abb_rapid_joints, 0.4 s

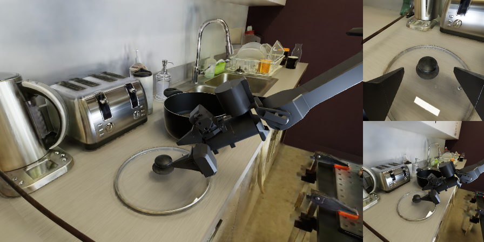R joints 28 118 80 8 0 0, 514 274 80, 76 41 -51, 47 -88 -1, 86. Camera 281 609 376, 50 -74 -45, -83 -56 1
MoveAbsJ [27.9,118.4,80.1,8.0,-0.4,0.2], vmax, fine, tool0;
g_MoveTo 85.8;

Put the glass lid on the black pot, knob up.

MoveAbsJ [28.0,128.9,90.0,8.4,-0.1,0.4], vmax, fine, tool0;
g_MoveTo 84.8;
